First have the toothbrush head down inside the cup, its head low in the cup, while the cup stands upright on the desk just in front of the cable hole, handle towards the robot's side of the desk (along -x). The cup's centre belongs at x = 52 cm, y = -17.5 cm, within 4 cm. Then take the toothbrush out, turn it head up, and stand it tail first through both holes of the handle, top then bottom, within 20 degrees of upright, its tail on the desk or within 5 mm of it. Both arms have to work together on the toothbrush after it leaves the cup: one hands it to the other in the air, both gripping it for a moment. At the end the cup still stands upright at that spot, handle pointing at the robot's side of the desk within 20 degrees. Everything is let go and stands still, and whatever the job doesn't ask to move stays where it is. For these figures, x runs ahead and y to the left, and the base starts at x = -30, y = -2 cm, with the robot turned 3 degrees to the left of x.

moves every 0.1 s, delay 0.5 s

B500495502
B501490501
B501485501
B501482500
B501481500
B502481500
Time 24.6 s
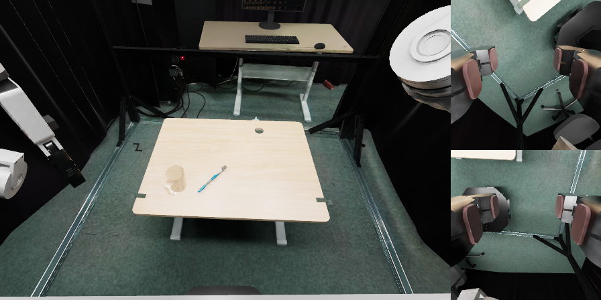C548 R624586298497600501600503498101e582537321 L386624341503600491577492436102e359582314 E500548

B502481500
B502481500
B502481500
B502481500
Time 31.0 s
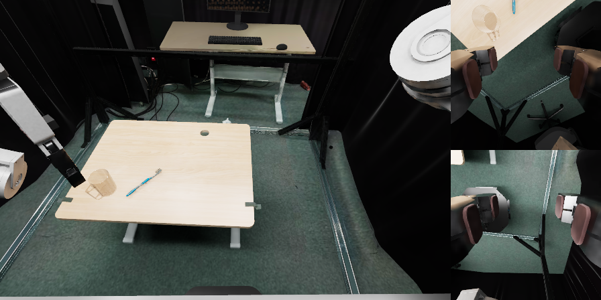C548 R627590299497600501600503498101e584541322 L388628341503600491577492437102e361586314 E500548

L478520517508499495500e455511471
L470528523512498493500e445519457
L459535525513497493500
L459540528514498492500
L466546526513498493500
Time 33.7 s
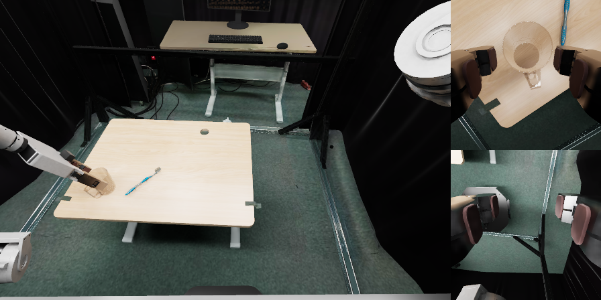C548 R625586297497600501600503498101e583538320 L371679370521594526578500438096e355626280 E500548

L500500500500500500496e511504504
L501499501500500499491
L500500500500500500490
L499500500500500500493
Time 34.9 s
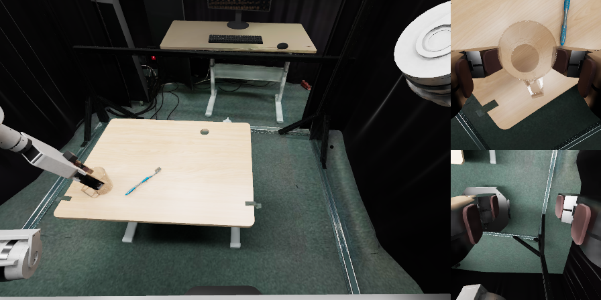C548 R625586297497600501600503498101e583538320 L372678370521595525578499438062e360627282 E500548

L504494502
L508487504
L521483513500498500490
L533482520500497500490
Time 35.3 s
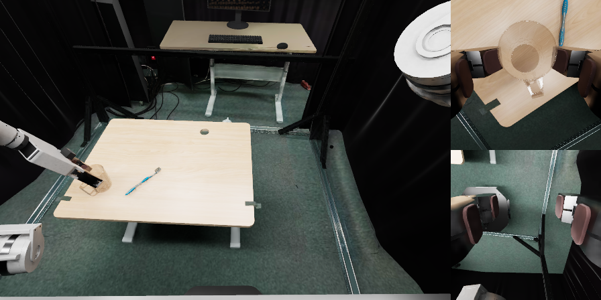C548 R625586297497600501600503498101e583538320 L372676370521595525578499438062e361626284 E500548

L545489527501496500490e535494524
L552496531501494500490e542497522
L555498531500494500490
L556500530500495500490
L555500529500494500490
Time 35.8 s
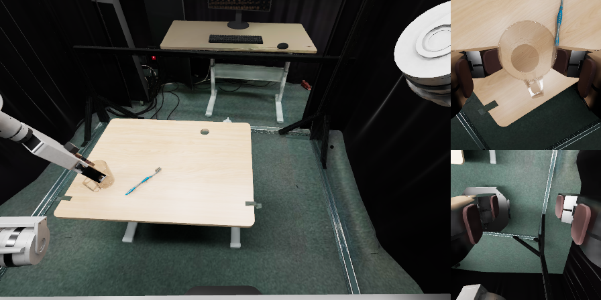C548 R625586297497600501600503498101e583538320 L378670374520595525580499440062e365624289 E500548

L554500529500494500490
L555500530500494500490
L555499530500494500490
L554499529500494500490
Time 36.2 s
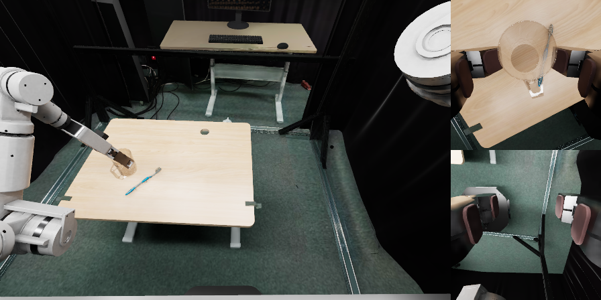C548 R625586297497600501600503498101e583538320 L400668387518595528585499448062e380621299 E500548

L554500529499494500490e523472519
L554499530500494500490e520466520
L551498530500494501490
L551500529500494501490
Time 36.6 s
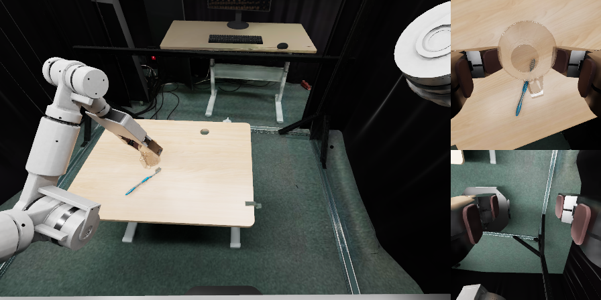C548 R625586297497600501600503498101e583538320 L423669401515594529590499457062e395615306 E500548

L553498530500494501490
L547507525500495500490e530442514
L540514521500496500490e533433508
L517523512
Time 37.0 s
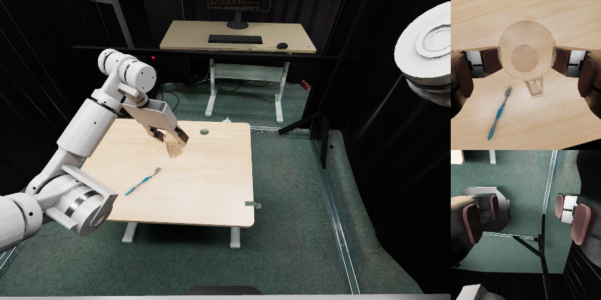C548 R625586297497600501600503498101e583538320 L446669414512595531595499467062e406603313 E500548

L502524502
L501519500
L500511499
L500507499
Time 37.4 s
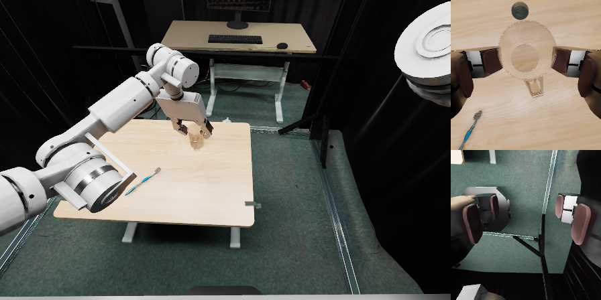C548 R625586297497600501600503498101e583538320 L468672427510594532597498476063e421583319 E500548

L500505499
L500503499500500501514e495498503
L500501499500500501513e494497504
L498498500500501501540
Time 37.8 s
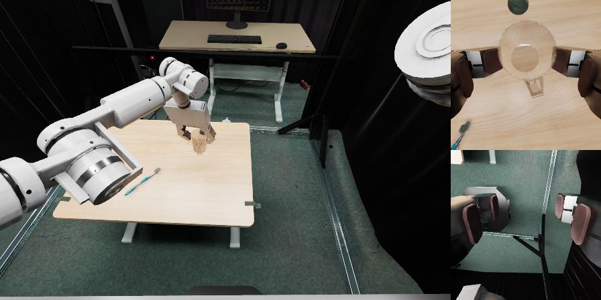C548 R625586297497600501600503498101e583538320 L469681428508595531597499478063e427574319 E500548

L498497500500500500540
L500495499500500500518e491508502
L500495499500500500505
L499498500
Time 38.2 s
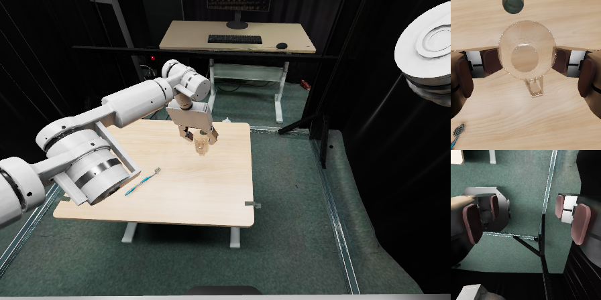C548 R625586297497600501600503498101e583538320 L471682428508595531597499477063e426573320 E500548

hold
R500498500
R499498500
hold
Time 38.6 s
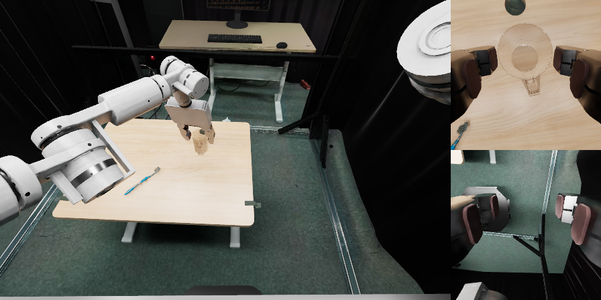C548 R625585297497600501600503498101e583537320 L471680428508595531597499477102e424573320 E500548

hold
hold
L500492498
L499484496
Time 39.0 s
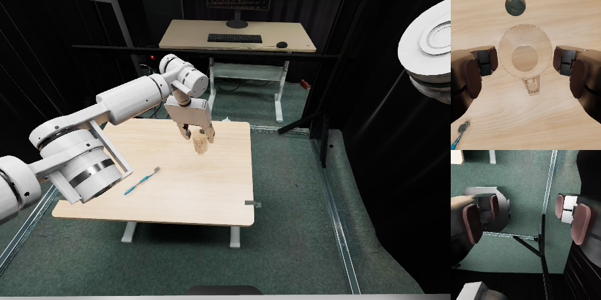C548 R624589301497600501600503498101e583541324 L470682432508595532597499477102e422578325 E500548

L498468493
L497455490
L492452486500495499500
L487452481500488498500
L482475482500482497500e478507503
L479497484499479496500e481513501
L476506483498478497500
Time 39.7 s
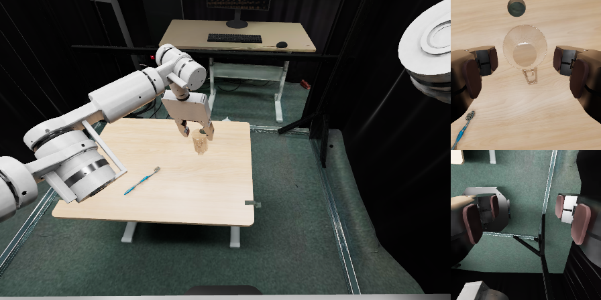C548 R624588301497600501600503498101e583541324 L469672429508595531597500477102e417579326 E500548

L478507483498477497500
L479507483498477496500
L479507483498478496500
L478507483498478496500
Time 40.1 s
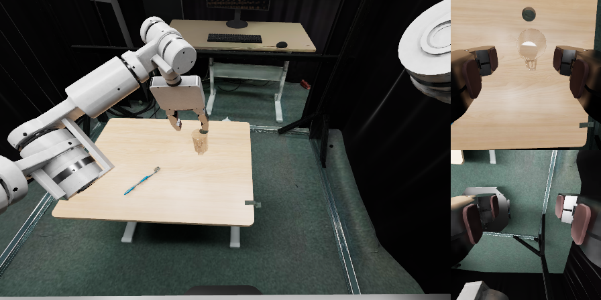C548 R624588301497600501600503498101e583541324 L464657422505595532600495499102e409581327 E500548

L478507483498477496500
L479507483498477497500
L479507483498477497500e490509497
L478507483498477496500e488509498
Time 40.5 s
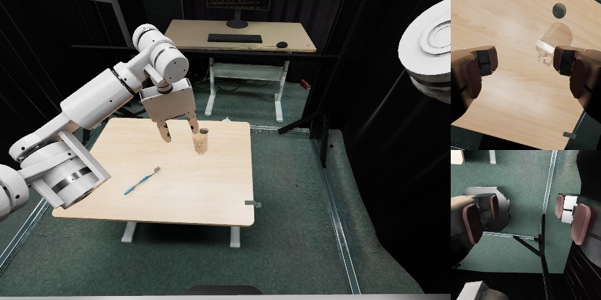C548 R624588301497600501600503498101e583541324 L453660414499596530593491535102e405588326 E500548

L476506484499477496500
L478507483498477496500
L479507483498478497500
L479507484498477497500
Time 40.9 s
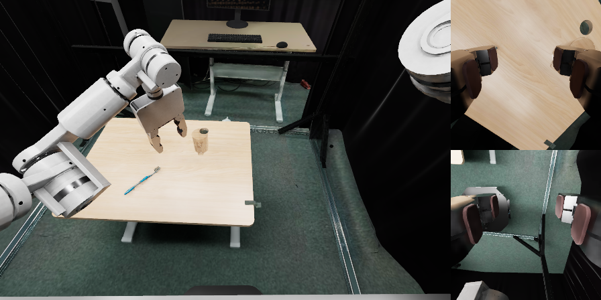C548 R624588301497600501600503498101e583541324 L443662407494596526574487566102e403595324 E500548

L479507483498477496500e491510496
L478506483498477496500e488510495
L477506484498477496500
L478507483498477496500
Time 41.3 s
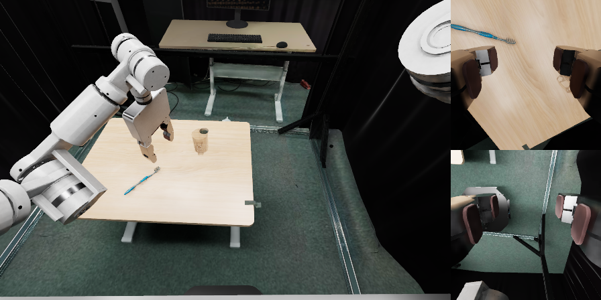C548 R624588301497600501600503498101e583541324 L434665399491598520545486588102e399600322 E500548

L478507483498477496500
L478507483498477496500
L478507483498477496500
L479507483498477496500
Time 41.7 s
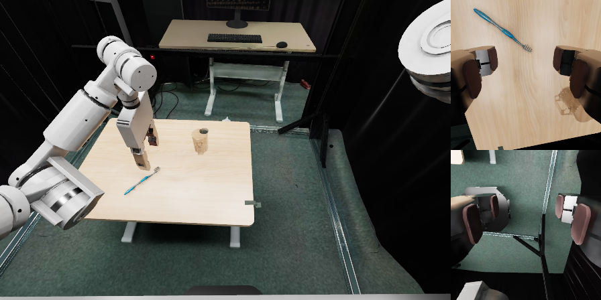C548 R624588301497600501600503498101e583541324 L424667392491599514509487599102e397604320 E500548

L478507483498477497500
L478507483498477497500
L478507483498477496500
L479518484499478496500e515519485
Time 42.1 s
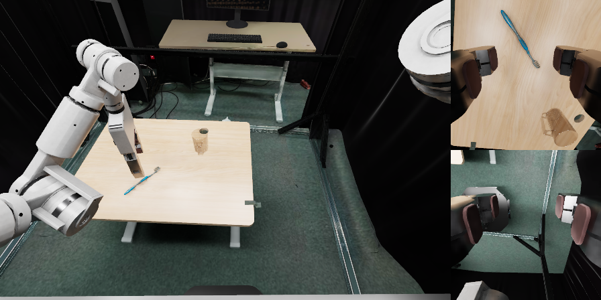C548 R624588301497600501600503498101e583541324 L414670385493599508473490596102e395610317 E500548

L481530485499480497500e520523481
L494538489498489497500
L499539497499497499500
L499529498e512513488
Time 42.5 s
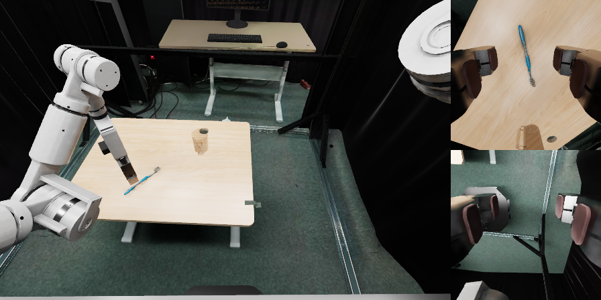C548 R624588301497600501600503498101e583541324 L404673377496600503440495580102e394616313 E500548

L499519497e516508492
L503509498
L502502499
hold
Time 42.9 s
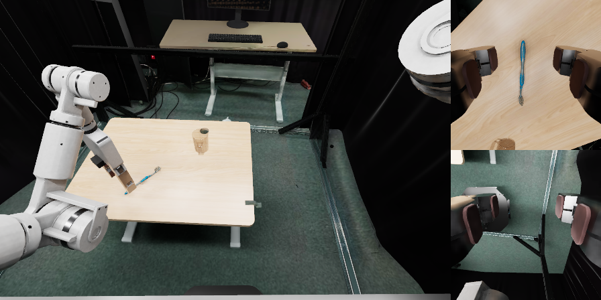C548 R624588301497600501600503498101e583541324 L398685373499600501423499564102e398623306 E500548

hold
hold
L501503501
L503505502500501500500
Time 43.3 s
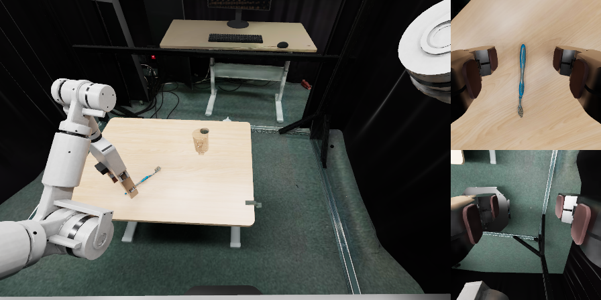C548 R624588301497600501600503498101e583541324 L397692372499600501423499564102e401627303 E500548

L504506501
L504506501
L503505501500501500500e509500499
L502505501e509500499
L504505501
L502505500
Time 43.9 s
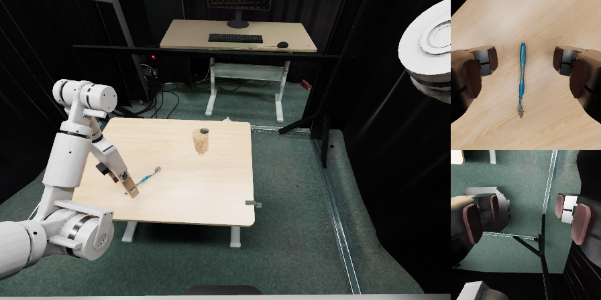C548 R624588301497600501600503498101e583541324 L398693373499600501423499564102e402627303 E500548

L501505500
L502504500500501500500
L502504500
L501504501
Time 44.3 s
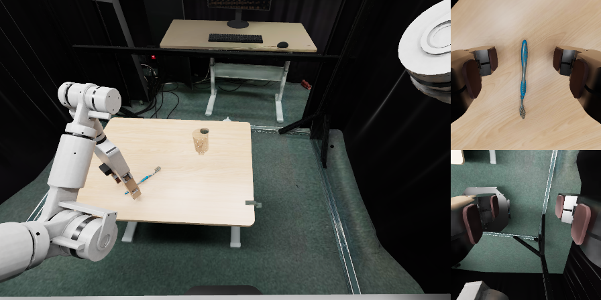C548 R624588301497600501600503498101e583541324 L399695373499600501424499565102e404627302 E500548

L501503501
L500503500
L500502500
L500502500
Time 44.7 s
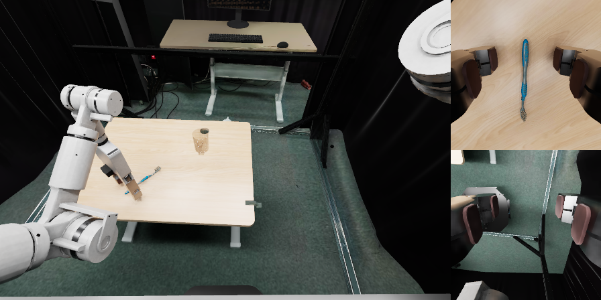C548 R624588301497600501600503498101e583541324 L399697374499600501424499565102e404628301 E500548

L500502500
L501502500
hold
L500502500
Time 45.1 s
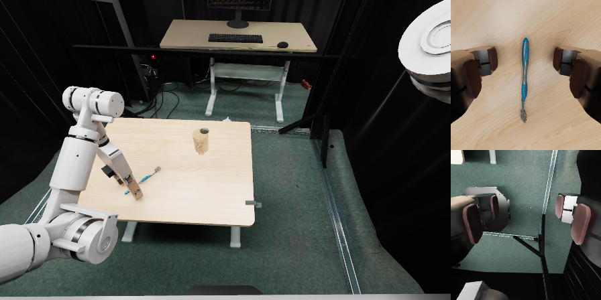C548 R624588301497600501600503498101e583541324 L400698374499600501424499565102e404628301 E500548

L500502500
hold
hold
L500500500500500499480
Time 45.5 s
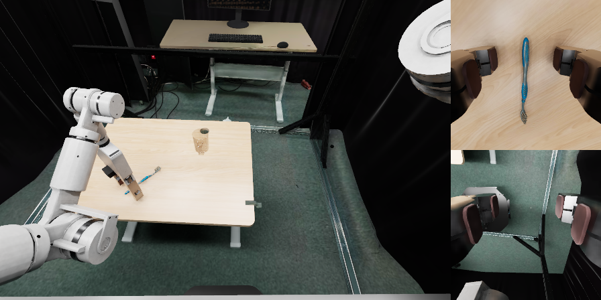C548 R624588301497600501600503498101e583541324 L400699374499600501424499566102e404628301 E500548

L500500500500500499480
L500501500500500500479
L500501500500500500482
L500501500500500500486
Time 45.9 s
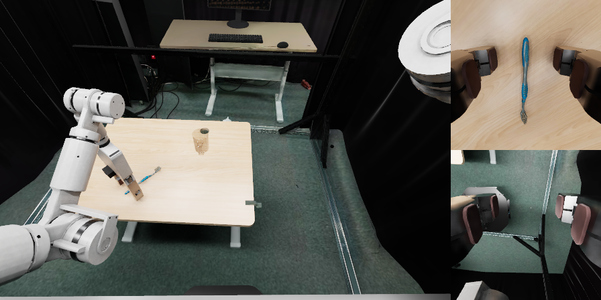C548 R624588301497600501600503498101e583541324 L400699374499600501425499566102e404628301 E500548

L500502500500500500488
L500503500500500500493
L500503499500500500494
L500502500
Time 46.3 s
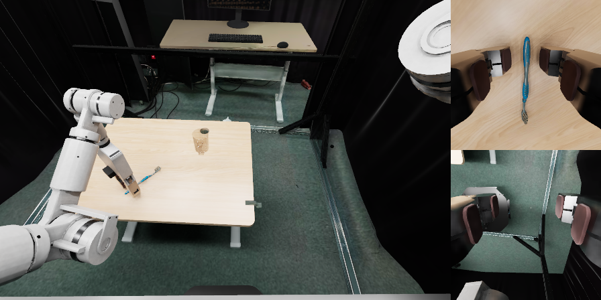C548 R624588301497600501600503498101e583541324 L400699374500600501425499566056e404628301 E500548

L500502500
L500502500500500500496
L500502500
L500502500500500500494
